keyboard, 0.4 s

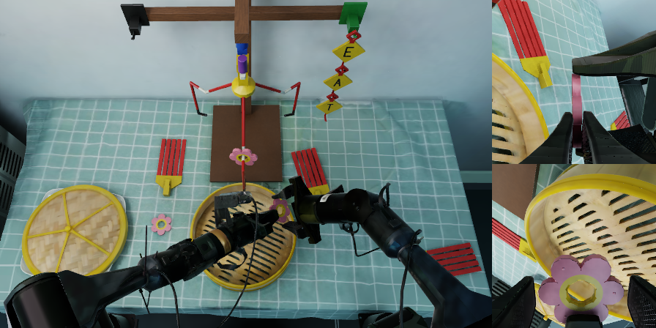R 73 791 247, -58 78 22, 30 46 -84, 62. L 45 787 233, 75 42 51, 59 -78 -22, 5. Camera 949, -1 91 41, 100 1 0

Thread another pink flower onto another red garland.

R> z15 L> a2 s1 x5
